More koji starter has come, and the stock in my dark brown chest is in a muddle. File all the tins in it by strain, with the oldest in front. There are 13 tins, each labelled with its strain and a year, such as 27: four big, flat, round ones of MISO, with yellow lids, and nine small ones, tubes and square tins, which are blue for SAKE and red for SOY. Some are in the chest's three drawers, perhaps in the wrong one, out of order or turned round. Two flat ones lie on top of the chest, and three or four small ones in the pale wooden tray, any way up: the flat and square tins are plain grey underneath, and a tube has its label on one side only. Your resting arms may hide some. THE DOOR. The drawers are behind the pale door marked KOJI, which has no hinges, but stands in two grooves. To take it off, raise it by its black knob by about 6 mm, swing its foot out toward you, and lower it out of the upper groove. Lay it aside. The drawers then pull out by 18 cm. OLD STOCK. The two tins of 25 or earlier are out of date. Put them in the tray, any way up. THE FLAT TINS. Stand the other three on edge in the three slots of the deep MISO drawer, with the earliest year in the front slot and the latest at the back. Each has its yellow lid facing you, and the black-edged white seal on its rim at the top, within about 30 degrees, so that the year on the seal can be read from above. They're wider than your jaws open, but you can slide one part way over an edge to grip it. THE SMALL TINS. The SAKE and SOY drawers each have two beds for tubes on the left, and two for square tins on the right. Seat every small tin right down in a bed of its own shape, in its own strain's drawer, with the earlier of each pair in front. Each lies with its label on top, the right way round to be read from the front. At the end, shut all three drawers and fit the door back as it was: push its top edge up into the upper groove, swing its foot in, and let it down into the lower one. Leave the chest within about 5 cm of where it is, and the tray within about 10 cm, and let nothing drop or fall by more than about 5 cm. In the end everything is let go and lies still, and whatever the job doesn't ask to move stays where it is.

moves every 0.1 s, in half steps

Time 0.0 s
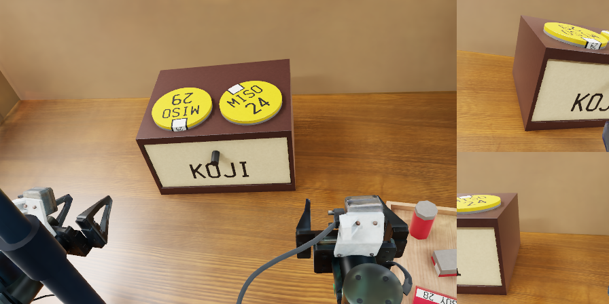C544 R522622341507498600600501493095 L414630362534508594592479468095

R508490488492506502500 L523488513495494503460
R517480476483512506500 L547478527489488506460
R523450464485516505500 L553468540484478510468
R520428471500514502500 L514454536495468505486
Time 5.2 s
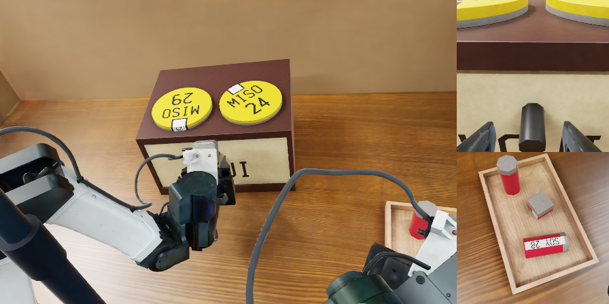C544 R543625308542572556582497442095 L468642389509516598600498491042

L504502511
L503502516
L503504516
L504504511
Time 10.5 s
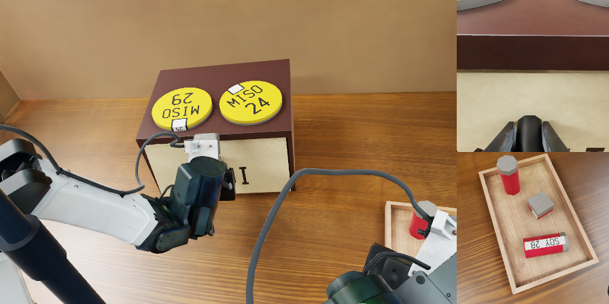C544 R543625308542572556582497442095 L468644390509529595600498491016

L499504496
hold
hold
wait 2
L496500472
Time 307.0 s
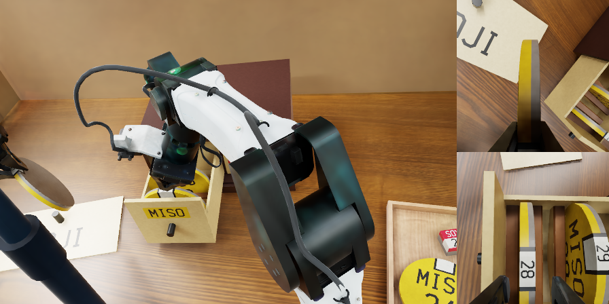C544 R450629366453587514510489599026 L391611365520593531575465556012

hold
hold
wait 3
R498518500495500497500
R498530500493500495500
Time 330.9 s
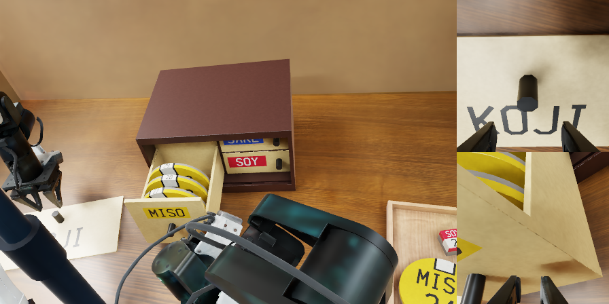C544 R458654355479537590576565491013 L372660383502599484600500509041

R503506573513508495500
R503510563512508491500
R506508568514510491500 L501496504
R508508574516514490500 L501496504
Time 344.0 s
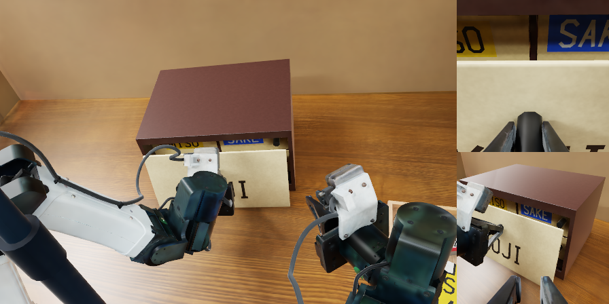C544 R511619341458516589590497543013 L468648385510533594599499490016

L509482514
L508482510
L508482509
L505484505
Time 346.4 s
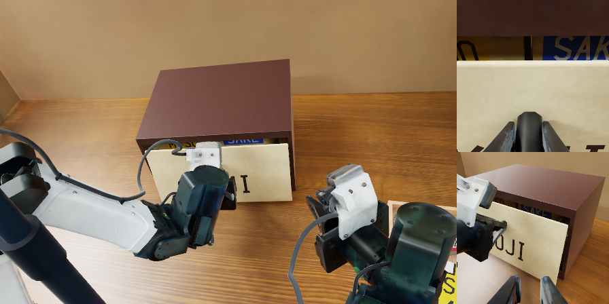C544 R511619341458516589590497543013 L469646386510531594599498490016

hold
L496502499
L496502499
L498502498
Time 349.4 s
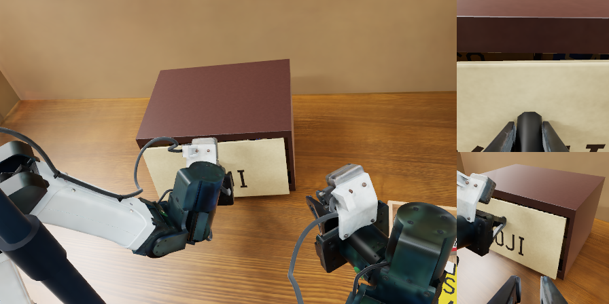C544 R511619341458516589590497543013 L467645388509530595600498492016

L508500510
L508500510
L508500510
L508500510
L508500510
L508500510
L508500510
L508500510
L508500509
L508500509
L507500496
L507502484
L505502485
L505502476
L506504468
L504504462
L501504465
L500504461498504500490
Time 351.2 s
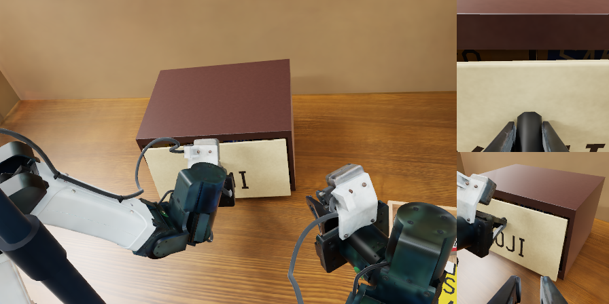C544 R511619341458516589590497543013 L468645388510530595600498490016

L496504460
L495504456
L495504456
L494504460
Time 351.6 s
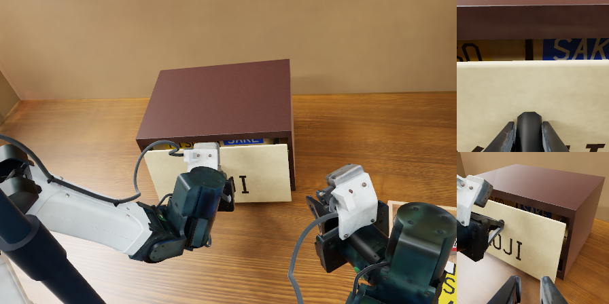C544 R511619341458516589590497543013 L468645385511531594599499488016

L491504469
L492504473
L490504473
L490504473
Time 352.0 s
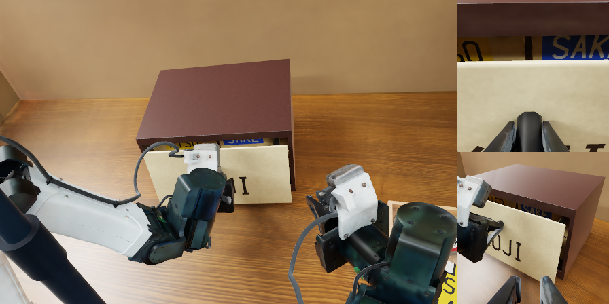C544 R511619341458516589590497543013 L468645384511531594599499488016

L492504473
L494502481
L494500491
L495500497
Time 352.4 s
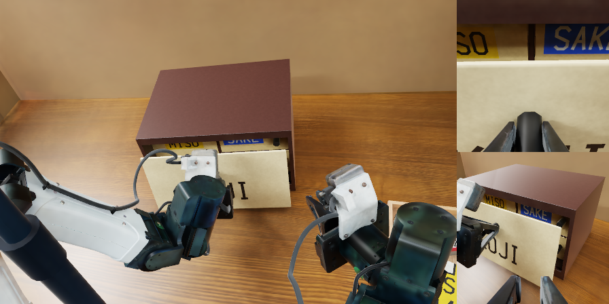C544 R511619341458516589590497543013 L467645381511531595599498489016

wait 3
L502502508
L503502516
L505502522
L507504525
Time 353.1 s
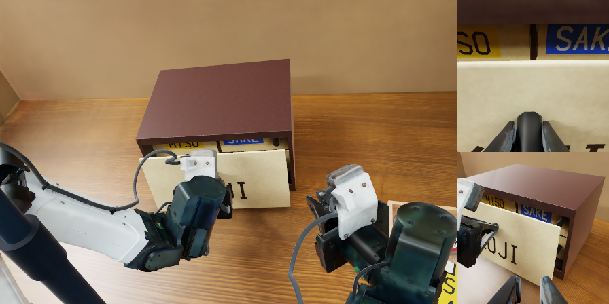C544 R511619341458516589590497543013 L467645381510531595599498490016

L507504525
L510506529
L513508530
L515510534
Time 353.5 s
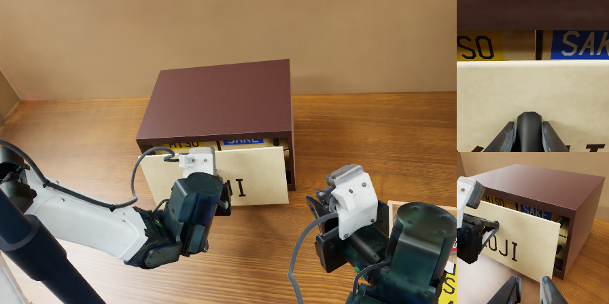C544 R511619341458516589590497543013 L466645383510531595600498490016

L516508529
L517506523
L516504519
L516504519
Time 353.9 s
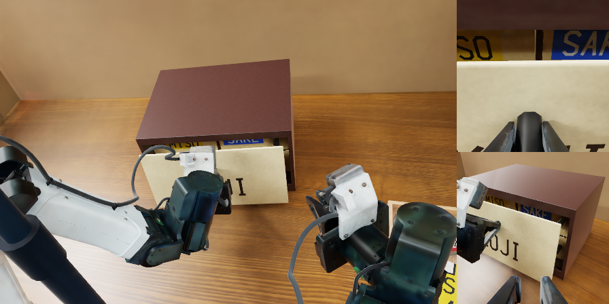C544 R511619341458516589590497543013 L466646384510531595599498490016

L516504519
L514504519
L511502514
L508502509
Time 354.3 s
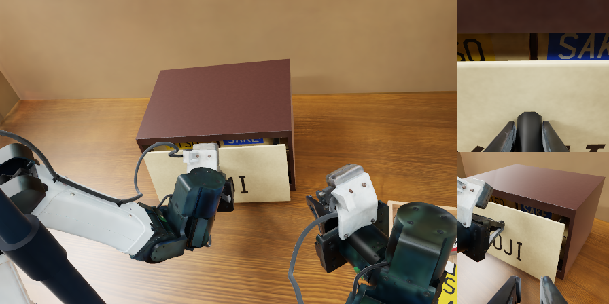C544 R511619341458516589590497543013 L468646386511531594599498489016

L505500505
hold
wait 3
L499498504
L500496508
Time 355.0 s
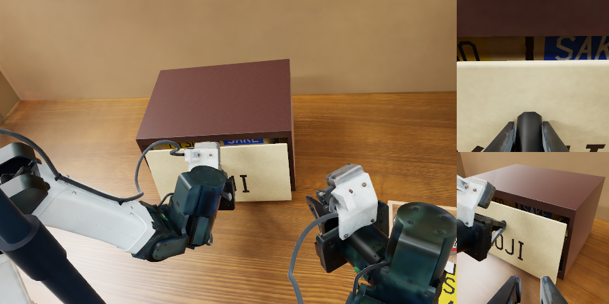C544 R511619341458516589590497543013 L468646387511531594599498489016

L501494512
L502494512
L502496512
L502498512
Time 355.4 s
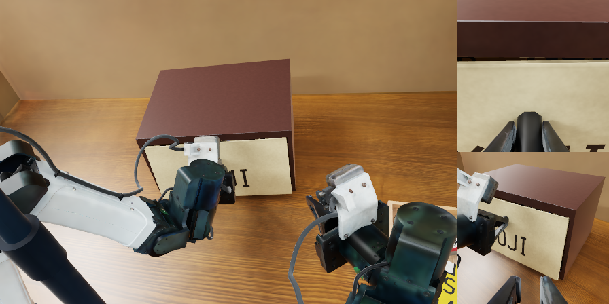C544 R511619341458516589590497543013 L469644389511530595599497490016

L500502508
L500504502
L500504498
L500504498
L500504498
L500504498
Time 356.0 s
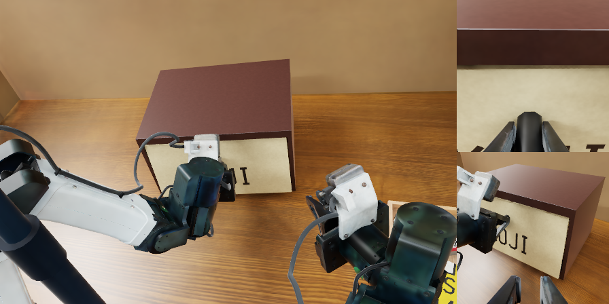C544 R511619341458516589590497543013 L469644390511530595599497489016

L500504498
hold
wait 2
L500496500502500502490
L500492502
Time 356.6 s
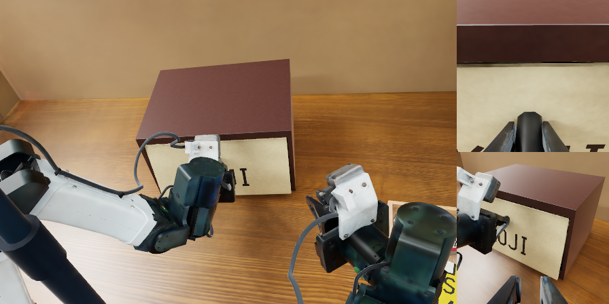C544 R511619341458516589590497543013 L469645390511531594599498489016

L500486502
L500478502504498499490
L500472502506498499490
L498468502507498496490
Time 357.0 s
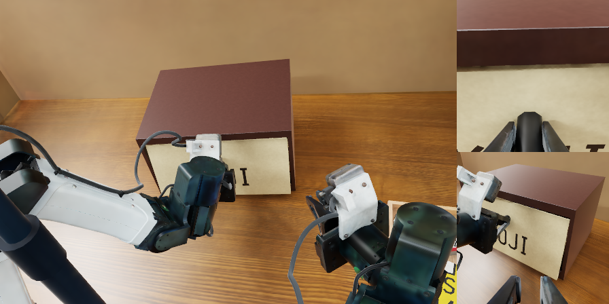C544 R511619341458516589590497543013 L469644390511531594599500488016

L498470502507498496490
L498470502505498497490
L498470500505496495490
L498470502507496494490
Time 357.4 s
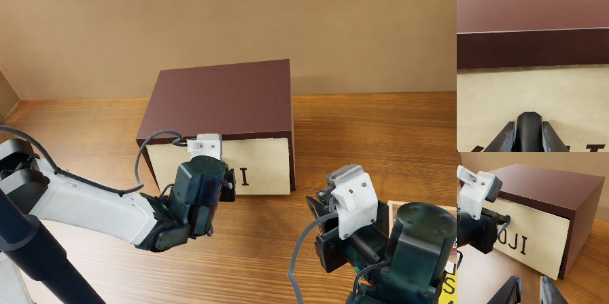C544 R511619341458516589590497543013 L469644390511531594599501488016

L498470500507496494490
L498472500507496494490
L498474500505498495490
L496474501505498495490
L496476501505498495490
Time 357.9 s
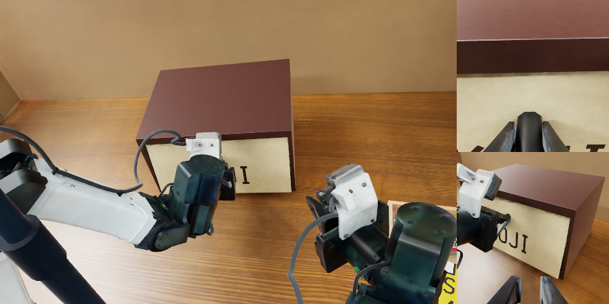C544 R511619341458516589590497543013 L469643390511530595599499488015

L496480501
L494482501
L494482501
L494484501
L494484501
L496484501
L496484501
L496486501
L494486501
L494486501
L494486501
L496486501
L496486501
L496486501
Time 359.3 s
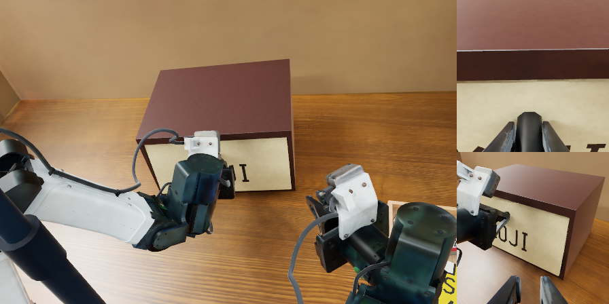C544 R511619341458516589590497543013 L469641390511529595599499489016

L498494502
L502510502
L502510502
L502510502
L502508502
L504508501
L504508501
L504508501
L502508502
L502508502
L502508502506500499490
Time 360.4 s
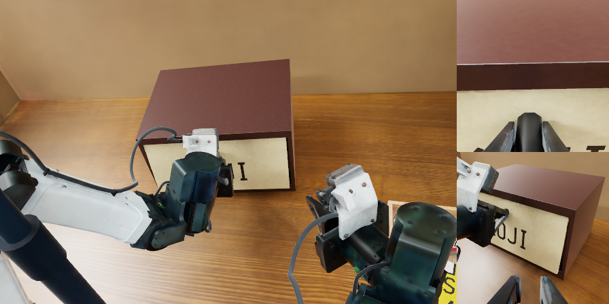C544 R511619341458516589590497543013 L468640390511528596599500489015

L502508502512500498490
L502512502514500497490
L502516500512500498490
L500524498506500499490
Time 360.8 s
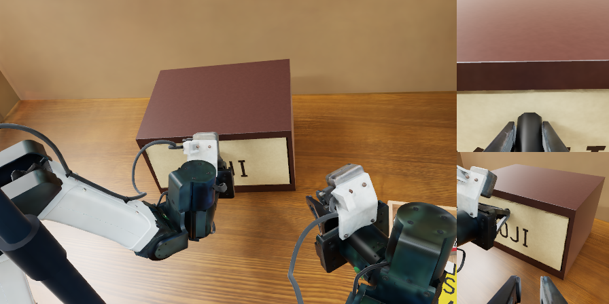C544 R511619341458516589590497543013 L468640391510519598599500490015

L500530498
L499530496
L499532496498500500490
L499534496
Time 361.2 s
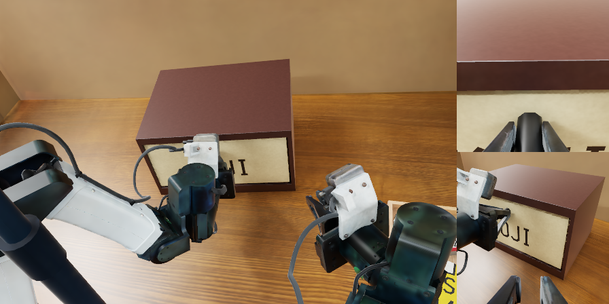C544 R511619341458516589590497543013 L469641392510516598600499490016

L499534496498502500490
L499536496
L499534496498502500490
L501534496
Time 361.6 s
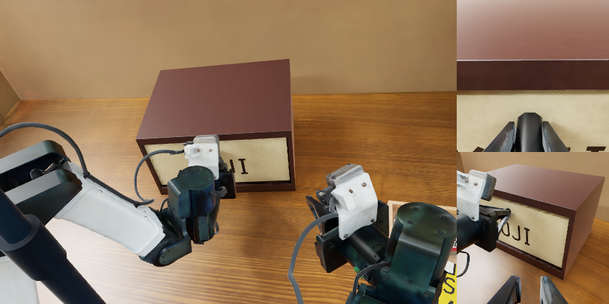C544 R511619341458516589590497543013 L469641392509513599600499491015

L501526496
L501518496494504501490
L501516496494504501490
L501518496494504501490
L501516496494504501490
L503518495494504501490
L503516495494504501490
L501516496494504501490
L501516496494504501490
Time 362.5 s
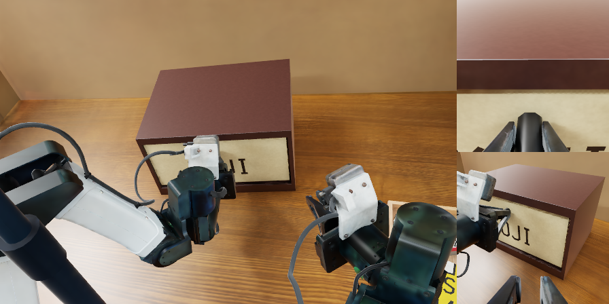C544 R511619341458516589590497543013 L468641392509513599600499491015

L503516495496504501490
L503516495
L503516495
L503516497
L502516498
L502516498
L503514495
L503514495
L502514498
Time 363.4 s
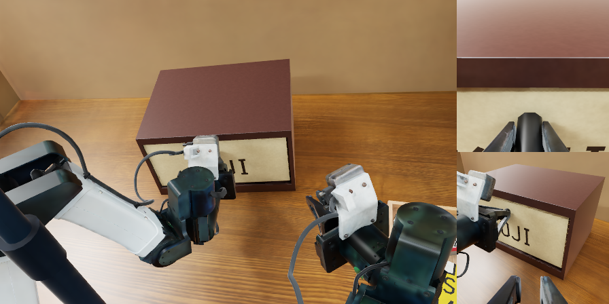C544 R511619341458516589590497543013 L469641392509513599600498491015

L502514498
L502512498
L502510498
L500510500
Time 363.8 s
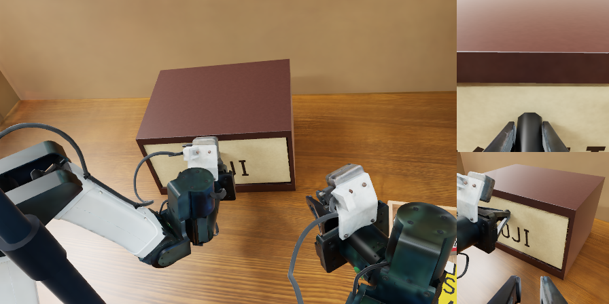C544 R511619341458516589590497543013 L469641391510514599599497490015

L500508500
L502508500
L502508500
L500506500
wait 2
L500502500498500502530
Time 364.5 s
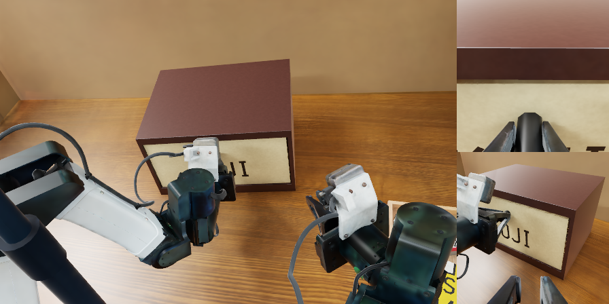C544 R511619341458516589590497543013 L469642391510514598599498490019

L500502500498500502530
L500502500498500502522
hold
hold
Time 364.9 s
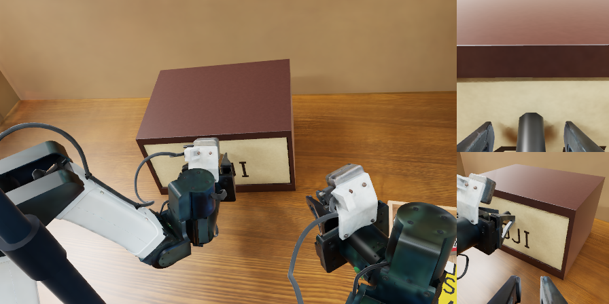C544 R511619341458516589590497543013 L468642391510515598599499490044

hold
L498492470
L496486442498500498500
L491476418
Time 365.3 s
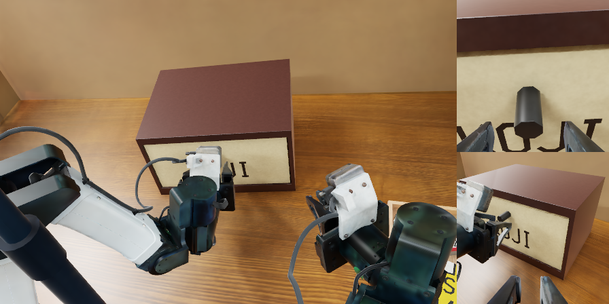C544 R511619341458516589590497543013 L469644386512518598599504488044

L491462439502496489500
L476456446503494487500
L463458440502492489500
L459454431502492489500
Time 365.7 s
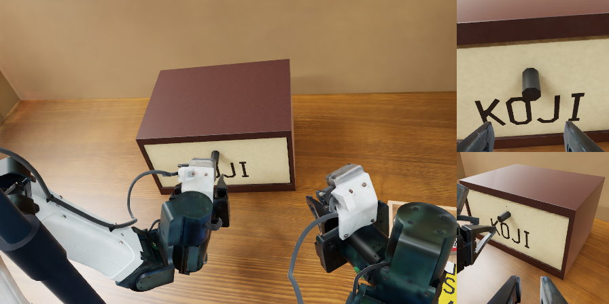C544 R511619341458516589590497543013 L466640375513519597599504486044

L468456447503492487500
L469460458505490487500
L469470462504492489500
L470472463504492491500
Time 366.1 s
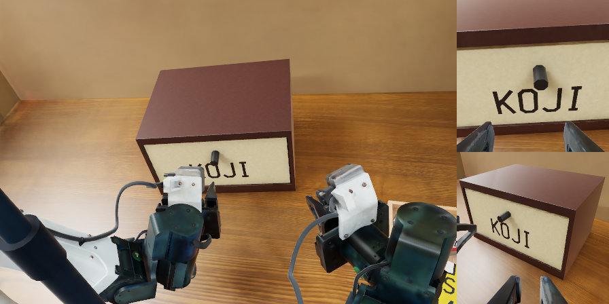C544 R511619341458516589590497543013 L463636368513519597599502487044

L473472469504492489500
L476474474504494491500
L479478478504494491500
L481480479503494493500
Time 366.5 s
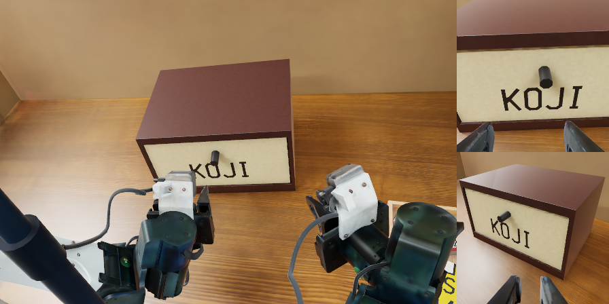C544 R511619341458516589590497543013 L461634364512518598599502487044

L482484481503494493500
L484480481504494491500
L482482481504494491500
L483486485503494493500
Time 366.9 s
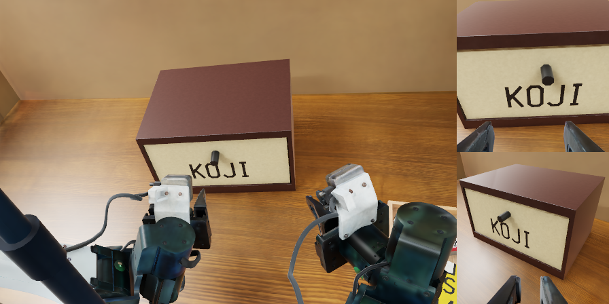C544 R511619341458516589590497543013 L460632361512518598599501488044

L486488493503494493500
L489488496502496491500
L491488496503496493500
L491488496503496493500
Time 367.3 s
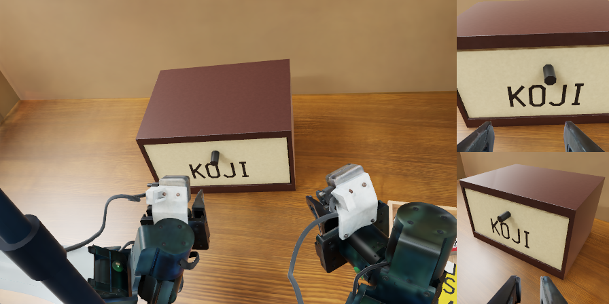C544 R511619341458516589590497543013 L459632361511518598599501488044

L491490496503496493500
L493492497503496495500
L495496497
L498498498
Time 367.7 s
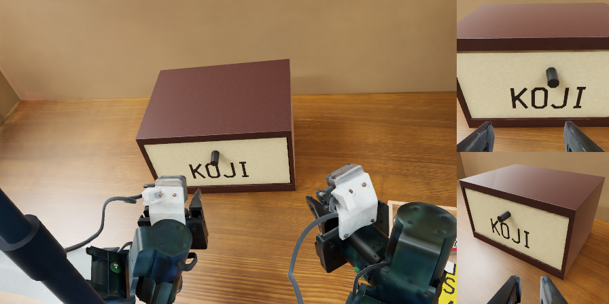C544 R511619341458516589590497543013 L458631360510516598599499490044

hold
hold
hold
hold
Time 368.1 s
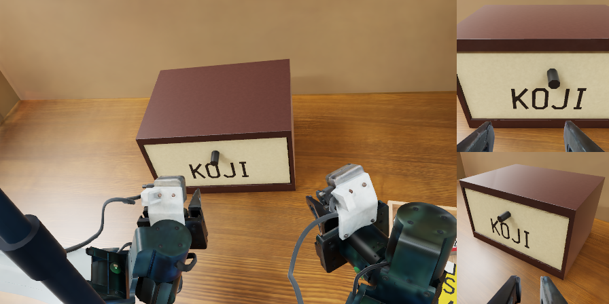C544 R511619341458516589590497543013 L458631360510516598600499490044

hold
hold
hold
hold
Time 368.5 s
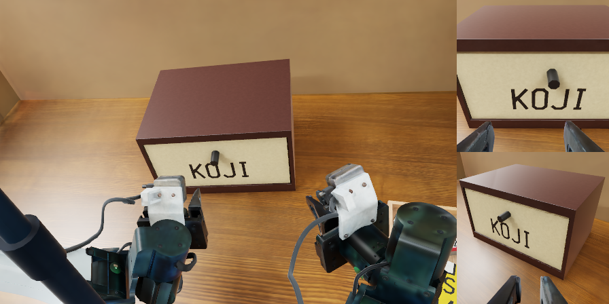C544 R511619341458516589590497543013 L458631360510516598600498490044

hold
hold
hold
hold
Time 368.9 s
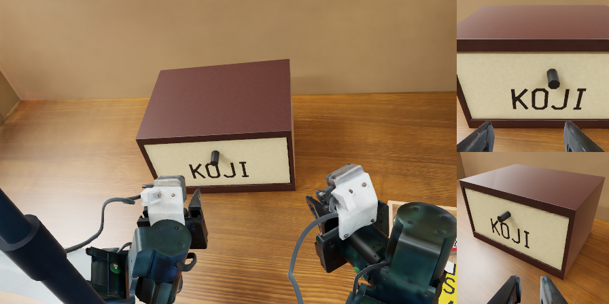C544 R511619341458516589590497543013 L458631360510516598600498490044

hold
hold
hold
hold
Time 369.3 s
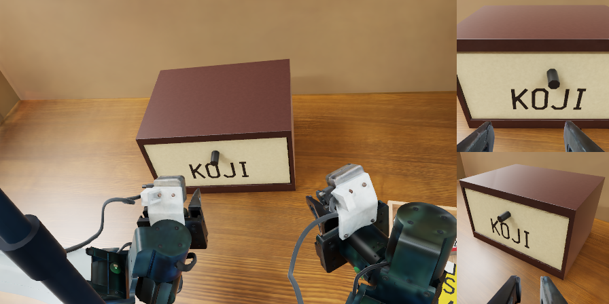C544 R511619341458516589590497543013 L458631360510516598600498490044

done
